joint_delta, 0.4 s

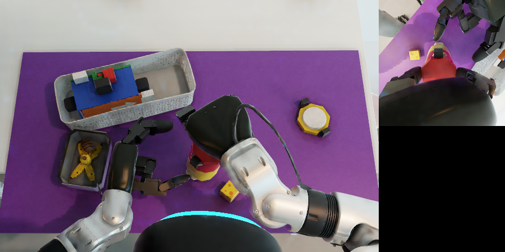R joints -45 -33 65 -29 -57 48 40, 271 8 131, 0 14 -99, 64 76 11, 56, tips -32 47 137, -33 111 128, -56 41 57. L joints 0 41 -43 -15 -32 4 41, 269 59 97, 38 -92 -13, 92 38 -2, 78, tips 11 38 133, 9 129 136, 44 42 57. Camera 13 6 855, 37 4 -93, 8 -100 -1

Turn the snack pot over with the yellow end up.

R796371170282749361164456t500500500i500500500 L520505542487390467416506t500501500i500499500m500500500
